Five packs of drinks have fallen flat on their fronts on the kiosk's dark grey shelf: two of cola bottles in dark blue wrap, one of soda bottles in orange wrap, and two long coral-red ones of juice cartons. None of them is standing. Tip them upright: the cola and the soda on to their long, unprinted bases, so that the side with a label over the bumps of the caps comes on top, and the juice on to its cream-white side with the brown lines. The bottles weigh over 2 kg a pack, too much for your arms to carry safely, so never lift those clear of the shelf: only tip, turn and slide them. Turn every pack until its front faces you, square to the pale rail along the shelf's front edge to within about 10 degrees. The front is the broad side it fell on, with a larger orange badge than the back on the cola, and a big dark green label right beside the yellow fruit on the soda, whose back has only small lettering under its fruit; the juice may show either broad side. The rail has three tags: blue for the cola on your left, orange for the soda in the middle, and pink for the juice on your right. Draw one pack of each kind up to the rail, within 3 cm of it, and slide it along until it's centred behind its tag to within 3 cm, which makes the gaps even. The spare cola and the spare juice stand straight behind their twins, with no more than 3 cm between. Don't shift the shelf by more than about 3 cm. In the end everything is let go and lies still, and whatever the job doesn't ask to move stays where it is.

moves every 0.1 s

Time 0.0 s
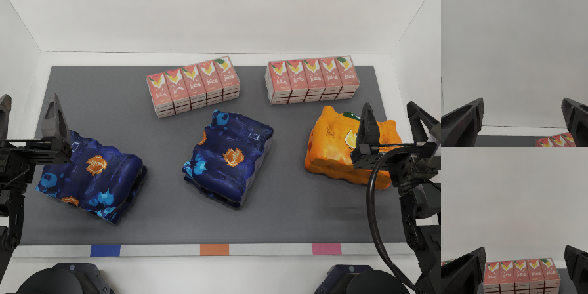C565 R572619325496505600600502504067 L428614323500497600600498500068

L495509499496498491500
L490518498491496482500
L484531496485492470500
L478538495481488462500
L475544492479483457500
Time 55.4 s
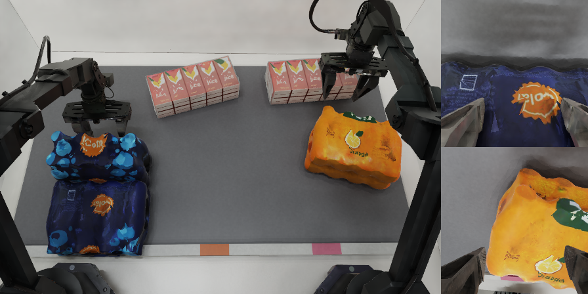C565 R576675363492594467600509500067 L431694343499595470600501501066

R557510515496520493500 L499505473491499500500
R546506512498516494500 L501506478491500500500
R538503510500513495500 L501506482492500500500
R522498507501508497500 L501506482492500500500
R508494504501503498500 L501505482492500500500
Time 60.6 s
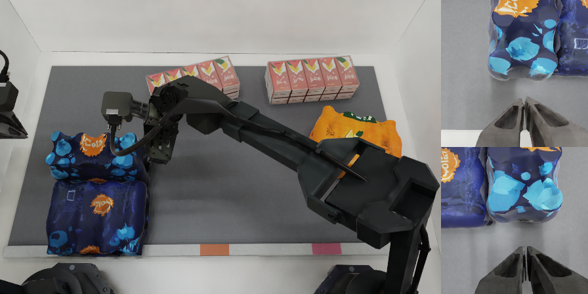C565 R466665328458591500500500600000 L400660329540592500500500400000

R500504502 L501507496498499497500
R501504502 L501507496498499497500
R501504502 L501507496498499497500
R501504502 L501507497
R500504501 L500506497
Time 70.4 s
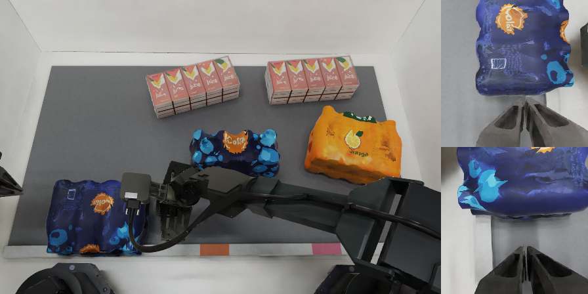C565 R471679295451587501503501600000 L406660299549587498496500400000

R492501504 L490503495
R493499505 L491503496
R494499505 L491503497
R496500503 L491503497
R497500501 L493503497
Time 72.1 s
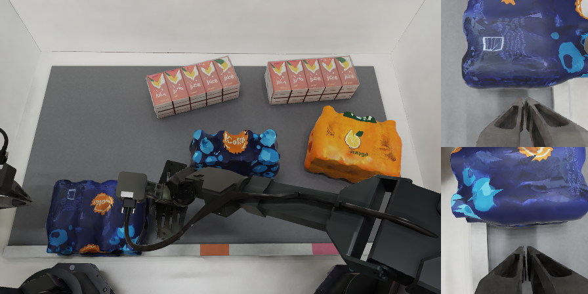C565 R469681296450586502504499600000 L403679298549587498497500400000

R501543501 L504551496
R503550501499499499500 L505546496
R501547500 L505540496
R497541501 L506535495
R493525501 L505527496
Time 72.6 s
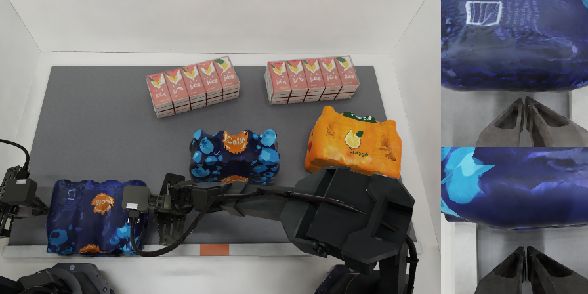C565 R467699296450587501501500600000 L403696298549587499498500400000

R492513502 L504522495
R486503499501499501500 L513511495499500498500
R481499497502497502500 L523503495498501497500
R483496496502497502500 L526499494497503496500
R488495497501498501500 L525498495497505496500
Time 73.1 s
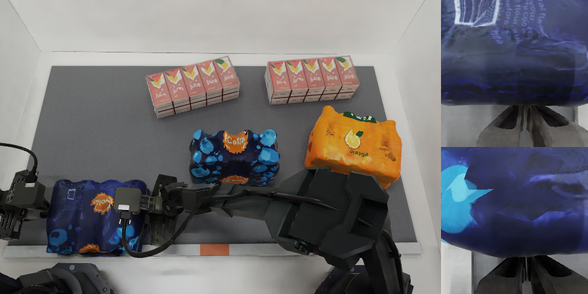C565 R462702296450587501501499600000 L405701298550587499499499400000

R497494505501500501500 L528498502498506496500
R505493513501502501500 L533498508498507496500
R503492523502503502500 L531498516498507497500
R500493531502503503500 L528498521498506496500
R494490534503501503500 L523497520498503496500
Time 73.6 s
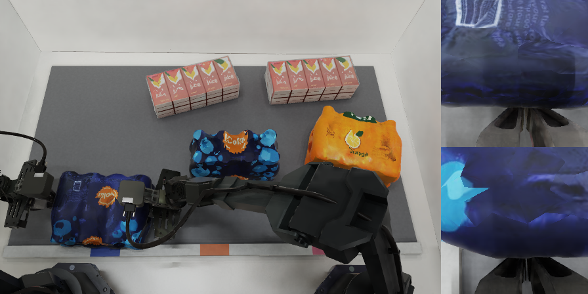C565 R464702301451587501502500600000 L407701304549587497495499400000

R489489534503499503500 L519497517498501495500
R486487529503498504500 L519497513498501495500
R486487521502498504500 L519497511498501496500
R488488509502498503500 L517498505498501497500
R491489501502498502500 L514498500
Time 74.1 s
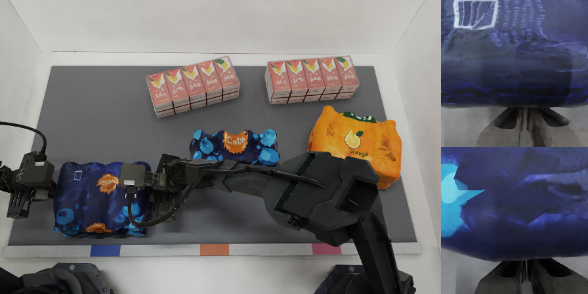C565 R464703309451587500500500600000 L407701309549587498499499400000

R497491497501500502500 L507498495500500499500
R504495493500501501500 L501499492501498500500
R502494493 L501499493
R502494494 L503498494
R501492497 L504497496
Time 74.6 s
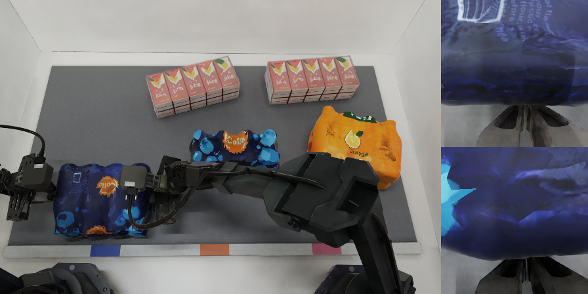C565 R464703308451587501502501600000 L406702308550587499500499400000

R501492497 L504497496
R501492497 L503497496
R501492497 L504497497
R501494498 L504497497
R501497499 L503498498
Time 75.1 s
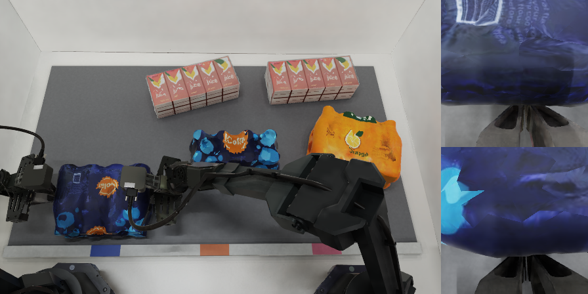C565 R464702307450587501501500600000 L406701308549587500501500400000

L502499499
L502500499
L502500499
L502500499
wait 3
R504502490
R508504479
R510508470 L501503485499500500500
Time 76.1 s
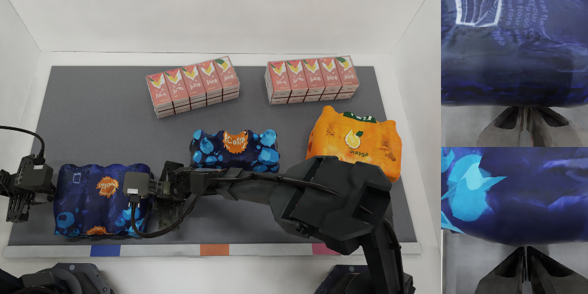C565 R466702303450587501501499600000 L407701307549587500501500400000

R510510466500499500500 L500505471498500500500
R502512474 L499509464497499500500
R492512483499500499500 L498512464496498500500
R491510491 L497513476497498501500
R493511496 L497513486497498502500
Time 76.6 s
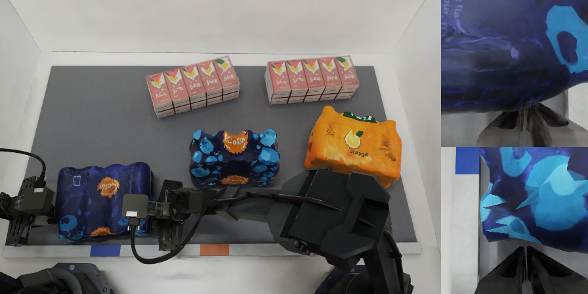C565 R466704294450587501499499600000 L408704295550586496500496400000

R487508497499499500500 L505509493497499500500
R482506495 L512505495497500499500
R479503490500498502500 L516502496497502497500
R474499485502496503500 L521500495497504495500
R472490483502496504500 L523496495496504495500
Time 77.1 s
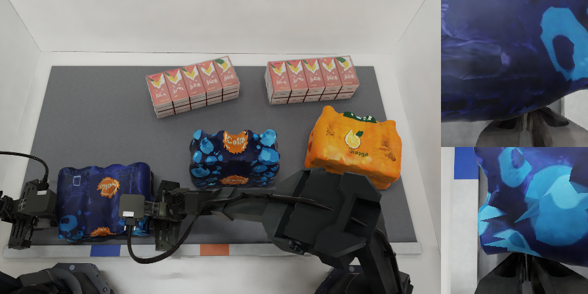C565 R464705294450587500499499600000 L410705293550586496502494400000

R470482483502495505500 L525491494496505494500
R471472486503495505500 L524483496497506494500
R472463489503496506500 L524476498498506494500
R471451496503495506500 L523468503499505494500
R471442502504495507500 L522463508500505494500
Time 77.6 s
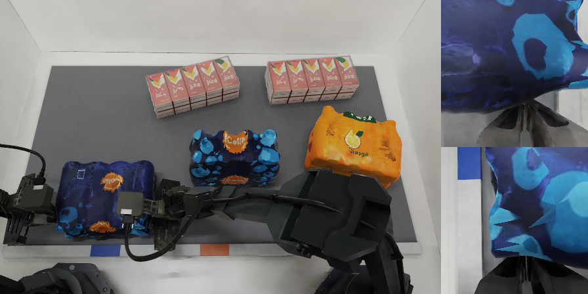C565 R465702294453588499500502600000 L411697294550586495500495400000

R472437513504496508500 L521460516501505495500
R473432524505498509500 L518459524503505497500
R476434534504500508500 L515460531502504497500
R480438541504501507500 L513462536501503498500
R481445547503501507500 L511469541501503498500
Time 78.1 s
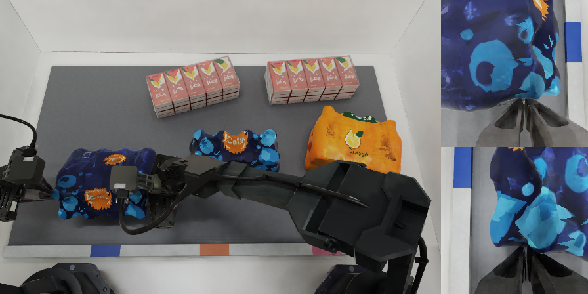C565 R465687303455589496497503600000 L412682305550587497498497400000

R483452552504502507500 L511474545502502499500
R482460554504502507500 L510482549
R482471552503501506500 L509490552
R480484541502499505500 L507497549500501498500
R479492532501498504500 L506501545501500498500
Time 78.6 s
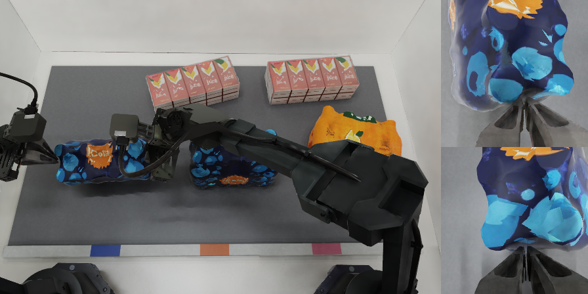C565 R464677325452588499499500600000 L411676323550587498499498400000

R485498523501499503500 L502505532501499499500
R489502516 L498506521501498500500
R494505519500501501500 L496507520500498501500
R500507527 L493507526501498502500
R499506518 L494503523502499502500
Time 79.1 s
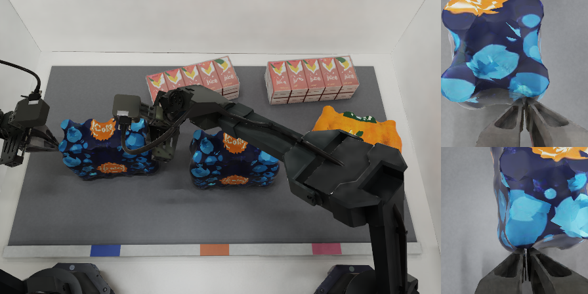C565 R463677334451587501500499600000 L410678330550586498501497400000

R500505512 L495501516
R499504506 L495499512
R499504506 L496499511
R499504505 L495499510502498502500
R499505505 L495499510502498502500
